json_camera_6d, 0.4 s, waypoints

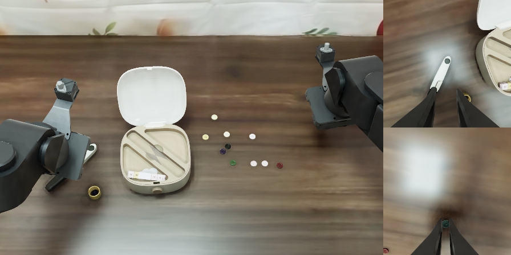R 243 -10 885, -3 38 92, 98 -16 10, 9. L -193 44 790, 11 12 99, 96 23 -14, 27. Camera 770, 0 -52 -85
{"right": {"position": [0.243, -0.010, 0.885], "rotation": [-0.187, -0.910, 0.370, 0.982, -0.162, 0.098], "gripper": 0.009}, "left": {"position": [-0.193, 0.044, 0.790], "rotation": [0.239, -0.967, 0.092, 0.965, 0.226, -0.136], "gripper": 0.027}}

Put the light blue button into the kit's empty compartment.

{"right": {"position": [0.246, -0.020, 0.878], "rotation": [-0.181, -0.918, 0.352, 0.983, -0.157, 0.097], "gripper": 0.004}, "left": {"position": [-0.193, 0.044, 0.790], "rotation": [0.239, -0.967, 0.092, 0.965, 0.226, -0.135], "gripper": 0.028}}
